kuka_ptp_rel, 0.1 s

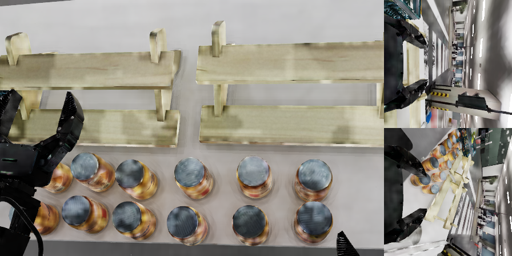R joints 57 -49 -12 -113 -29 -10 13, 285 -322 153, 74 43 -51, 52 -85 5, 97. L joints 24 11 -10 -120 7 2 8, 459 171 276, 99 -11 -7, -11 -99 4, 97. Camera 158 -192 853, 35 19 -92, 4 -98 -19

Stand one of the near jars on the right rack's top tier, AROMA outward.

R: PTP_REL {A1 2.61, A2 -3.17, A3 -0.22, A4 0.46, A5 -0.46, A6 -1.82, A7 0.67}
